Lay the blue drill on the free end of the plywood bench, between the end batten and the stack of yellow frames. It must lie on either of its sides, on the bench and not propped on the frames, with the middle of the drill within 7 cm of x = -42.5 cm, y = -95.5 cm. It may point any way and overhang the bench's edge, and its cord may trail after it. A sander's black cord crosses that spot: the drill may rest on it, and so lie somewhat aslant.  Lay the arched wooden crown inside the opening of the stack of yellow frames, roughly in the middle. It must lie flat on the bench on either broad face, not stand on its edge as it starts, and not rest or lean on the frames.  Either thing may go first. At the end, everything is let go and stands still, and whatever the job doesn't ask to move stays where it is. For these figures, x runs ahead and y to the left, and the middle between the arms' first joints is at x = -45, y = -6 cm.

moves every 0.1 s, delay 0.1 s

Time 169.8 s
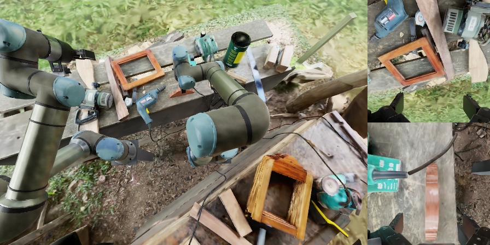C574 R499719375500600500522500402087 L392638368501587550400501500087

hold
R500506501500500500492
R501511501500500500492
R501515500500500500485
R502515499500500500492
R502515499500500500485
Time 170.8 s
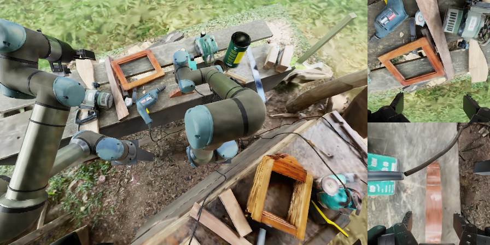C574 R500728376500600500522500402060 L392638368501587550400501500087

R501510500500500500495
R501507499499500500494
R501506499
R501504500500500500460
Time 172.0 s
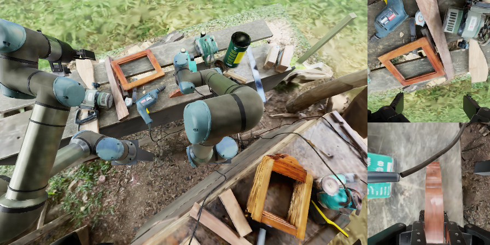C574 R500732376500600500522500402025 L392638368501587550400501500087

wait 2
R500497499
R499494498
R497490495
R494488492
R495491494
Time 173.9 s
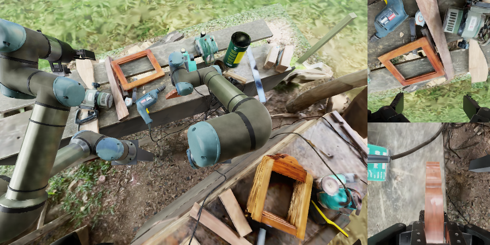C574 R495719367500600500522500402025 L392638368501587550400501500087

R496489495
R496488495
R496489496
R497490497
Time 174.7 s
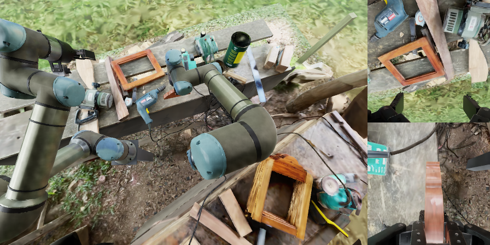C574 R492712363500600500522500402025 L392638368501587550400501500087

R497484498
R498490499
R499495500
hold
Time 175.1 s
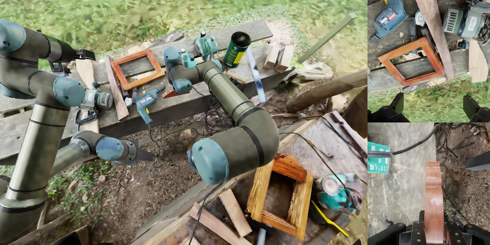C574 R491707363500600500522500402025 L392638368501587550400501500087

hold
R503498502
R513495508499503499490
R529491516499507499490
R546486523498511498490
R562483526498513498490
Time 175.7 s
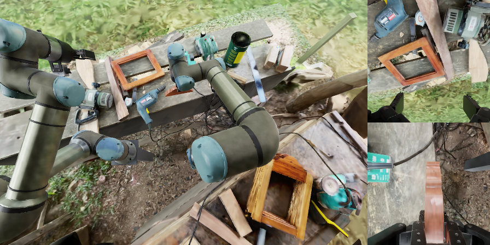C574 R498705366501600499517499401025 L392638368501587550400501500087

R575478527497516498490
R587475524496518498490
R597472517495520498490
R605470508495522498490
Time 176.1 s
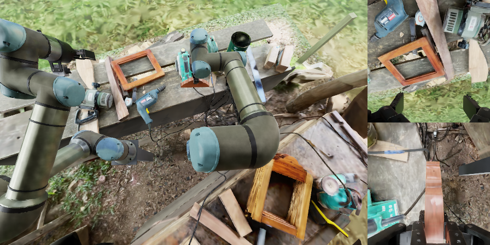C574 R526697375503600494496494400025 L392638368501587550400501500087

R609468497495523499490
R609466485494524499490
R607465473494524500490
R600465462494524500490
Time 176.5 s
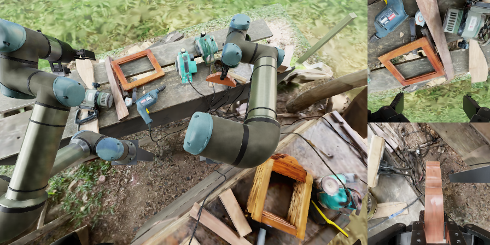C574 R561687373502599487471488405025 L392638368501587550400501500087

R591466452494523501490
R580467446494522502490
R569468442495521503490
R557470443496519503490
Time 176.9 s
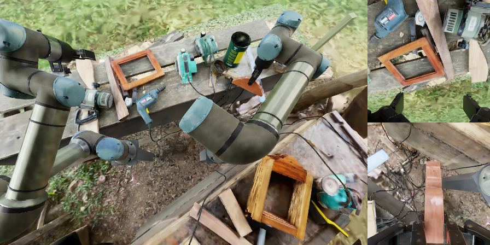C574 R598674354494598479442479421025 L392638368501587550400501500087

R545473445497517503490
R534477451497515502490
R524481458498513502490
R516486469498509501490
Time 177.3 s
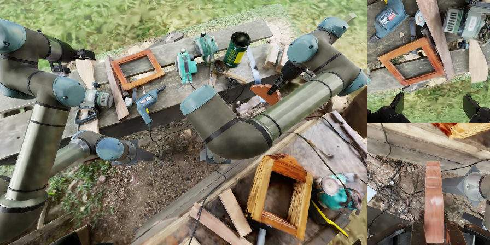C574 R614665335486596477428474436025 L392638368501587550400501500087

R509491481499505501490
R504495492
R501498498
hold
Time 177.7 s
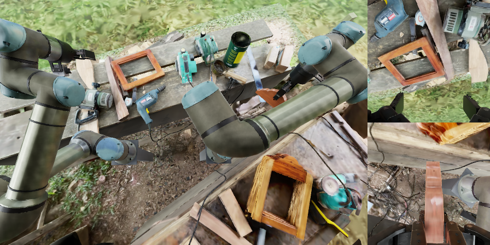C574 R617662328483596476424472441025 L392638368501587550400501500087

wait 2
R503500498500501500490
R510502493500504501490
R521506484499507502490
R533511474498511503490
R541514463498514504490
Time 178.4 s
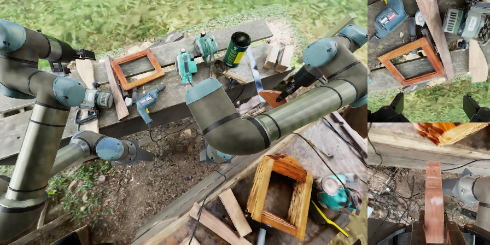C574 R622663324480595477421471446025 L392638368501587550400501500087

R547517452498517504490
R549520441498519505490
R548523429498521506490
R544525418499523507490
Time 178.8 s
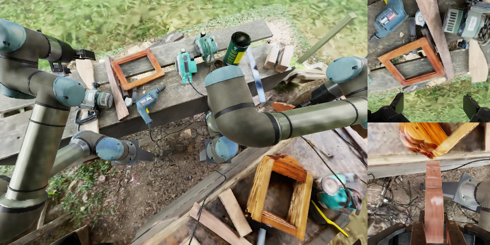C574 R638669306470593480413465465025 L392638368501587550400501500087

R537526410500524507490
R528528403500524507490
R518529399501524507490
R507529398501524507490
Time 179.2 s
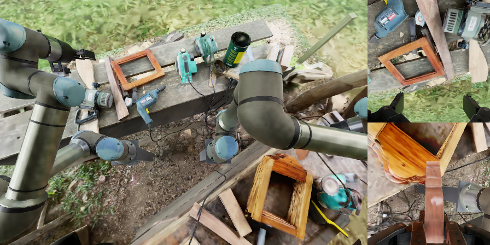C574 R650679272458590490410457492025 L392638368501587550400501500087

R496529401502524507490
R486527405503523506490
R479526413503521505490
R475524423503518504490
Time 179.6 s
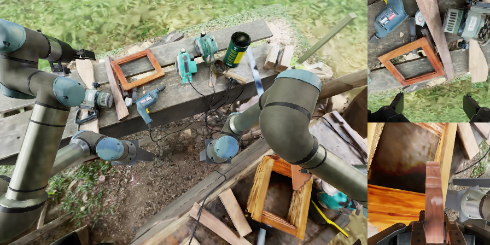C574 R648689237450586507415450517025 L392638368501587550400501500087

R473521436503516504490
R474518449503513503490
R479513463503510503490
R487509477502506502490
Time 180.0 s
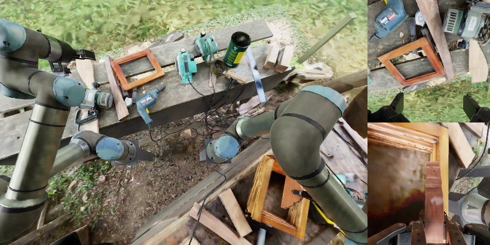C574 R638696214449584520423445532025 L392638368501587550400501500087

R494504491
R499501498
hold
hold
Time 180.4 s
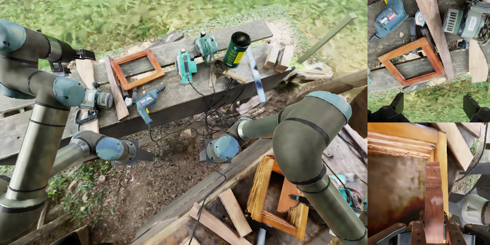C574 R636697210449583523425444534025 L392638368501587550400501500087

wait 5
R498505498
R496510496
R494513494
R493513494
R494513496
R496514499
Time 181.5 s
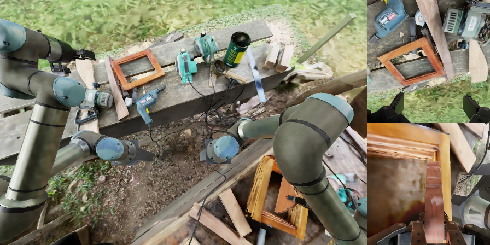C574 R634702208449583523425444534025 L392638368501587550400501500087

R497514501
R497514501
R497514501
R497514501
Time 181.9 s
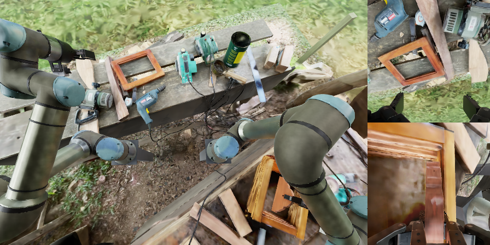C574 R633706208449583523425444534025 L392638368501587550400501500087

R497515501
R497514500
R498509500
R498508500
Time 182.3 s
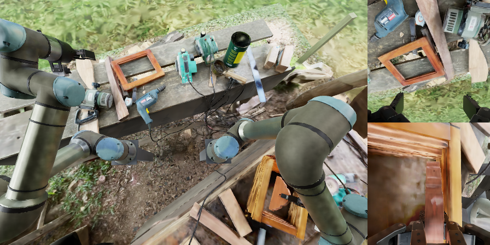C574 R633711209449583523425444534025 L392638368501587550400501500087

R498509501
R498510501
R498509500
R498508500
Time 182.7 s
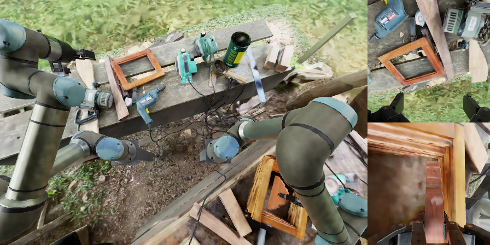C574 R632714209449583523425444534025 L392638368501587550400501500087

R498508500
R498506501
R498506500
R498506500
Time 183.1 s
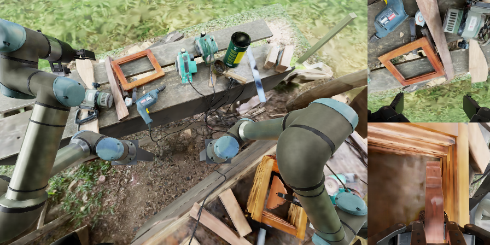C574 R632716209449583523425444534025 L392638368501587550400501500087

R498506500
R499505500
R499505500
R499505500
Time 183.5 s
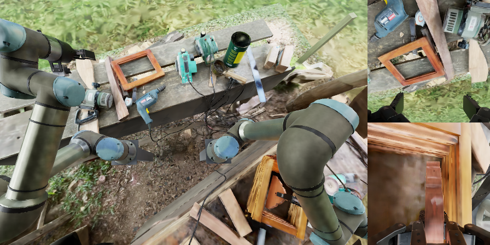C574 R631718209449583523425444534025 L392638368501587550400501500087

R498503500
R498502500
R499503500
R499503500
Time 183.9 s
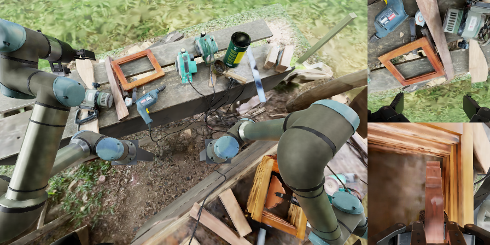C574 R631719209449583523425444534025 L392638368501587550400501500087

R499503500
R499503501
R499504500
R499504500
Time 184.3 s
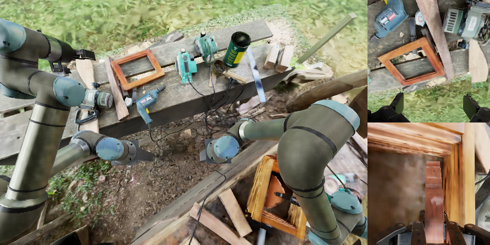C574 R631720209449583523425444534025 L392638368501587550400501500087

R499503500
R498503501
R498503500
R499504500
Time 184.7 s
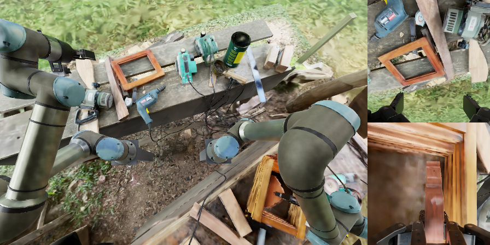C574 R631721209449583523425444534025 L392638368501587550400501500087

R499502500
hold
hold
hold
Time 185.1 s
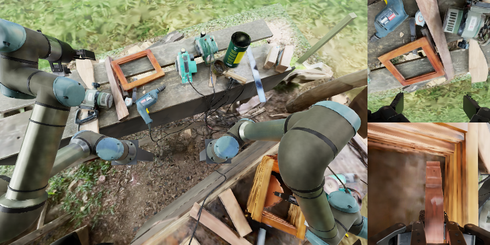C574 R631722209449582523425443534025 L392638368501587550400501500087

hold
R500500500499500499540
R500500499499500499540
R500504499497500495540
R500508499496500491540
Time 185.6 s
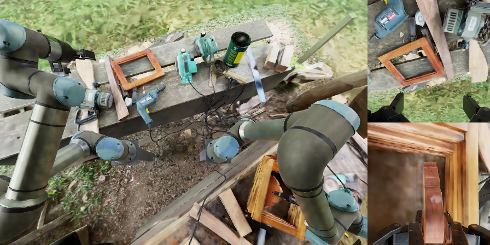C574 R631722209449583522424445534040 L392638368501587550400501500087

R501511500495500488540
R501510500495500488529
R501511500495500488517
R501510500495500488505
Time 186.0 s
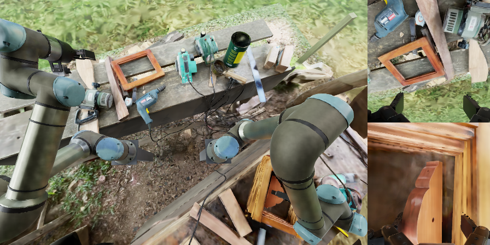C574 R631726209461591517417458537085 L392638368501587550400501500087

R504508499496500490500
R507504498497500492500
R509502496497500494500
R509502496497500494500
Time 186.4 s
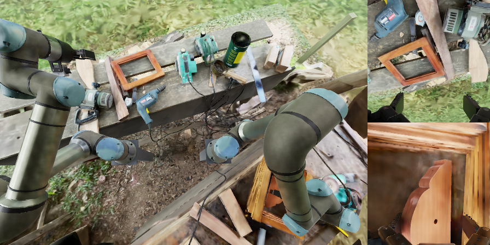C574 R632728209472595512413470539087 L392638368501587550400501500087

R506496498498500496500
R503490499
R501485500
R502485499
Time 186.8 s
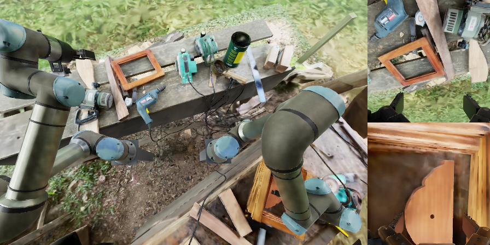C574 R634726208476597510412474539087 L392638368501587550400501500087

R502485500
R502485500
R501485500
R501485500
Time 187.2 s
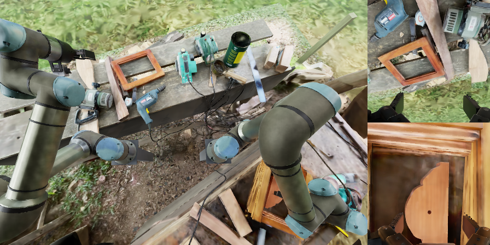C574 R634721208476597510412474539087 L392638368501587550400501500087

R502485499
R502485499
R502485500
R501485500
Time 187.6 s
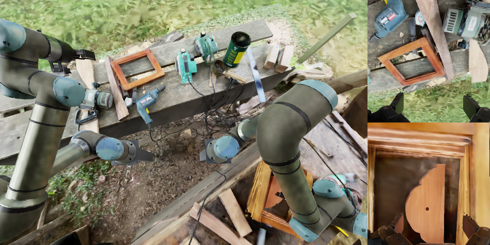C574 R635716207476597510412474539087 L392638368501587550400501500087

R502485500
R502485500
R501490500
R501496500
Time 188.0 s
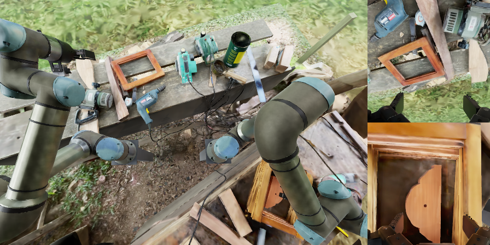C574 R635711207476597510412474539087 L392638368501587550400501500087

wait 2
R503499502
R508496509499496499500
R516492520499491499500
R524488533498485498500
